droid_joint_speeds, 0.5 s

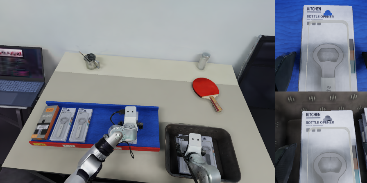R joints -15 -46 -7 -13 70 64 -28, 316 -253 53, 70 -3 -71, -4 -100 1, 79. L joints -62 7 -28 24 -83 47 74, 389 10 72, 64 2 -77, 3 -100 0, 79. Camera 23 -37 774, 63 4 -78, 9 -100 3

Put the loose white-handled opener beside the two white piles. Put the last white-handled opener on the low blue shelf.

[-0.01, 0.01, 0.00, 0.00, 0.01, 0.02, -0.02, 0.22, 0.00, -0.01, 0.00, -0.01, 0.00, 0.00, 0.00, 0.21]
